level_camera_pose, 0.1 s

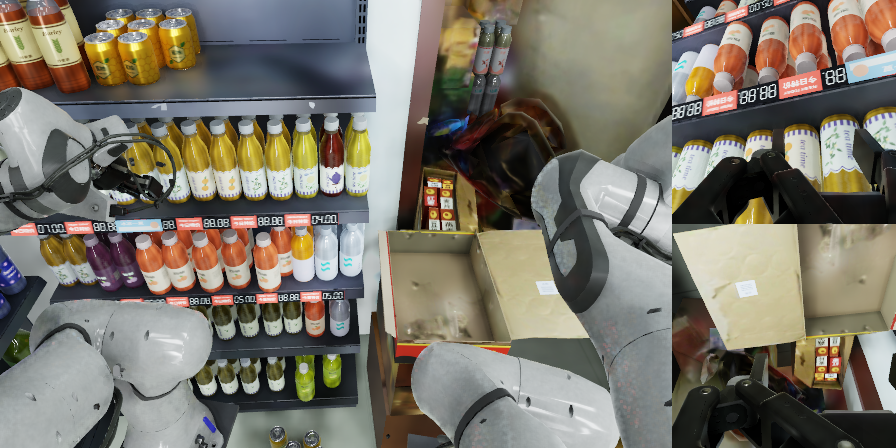R 420 553 579, 6 88 46, -99 -2 15, 89. L -394 589 732, 21 85 48, -95 6 31, 55. Camera 1022, 0 68 74, 100 0 0
R605638395506588546401498515089 L402647433521585548405506531055

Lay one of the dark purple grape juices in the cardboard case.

R623648386506589546401500513089 L382662436529579555408506540056
